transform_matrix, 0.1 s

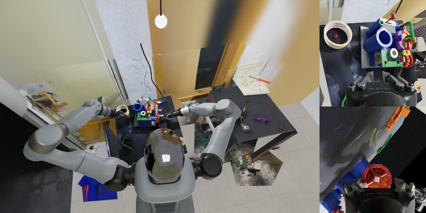R 461 -1 88, -12 98 -17, -66 5 75, 82. L 436 231 195, 22 -50 -84, -10 -87 49, 24. Camera -173 16 1247, 54 -3 -84, -8 -100 -2
right matrix: -0.738 -0.664 -0.117 0.461 -0.203 0.053 0.978 -0.001 -0.643 0.746 -0.175 0.088; gripper: 0.082
left matrix: 0.969 -0.104 0.225 0.436 0.023 -0.867 -0.498 0.231 0.247 0.487 -0.838 0.195; gripper: 0.024

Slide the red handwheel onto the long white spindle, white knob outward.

right matrix: -0.738 -0.665 -0.116 0.464 -0.203 0.055 0.978 -0.017 -0.643 0.745 -0.176 0.089
left matrix: 0.969 -0.104 0.226 0.436 0.023 -0.867 -0.498 0.231 0.247 0.487 -0.837 0.195; gripper: 0.025
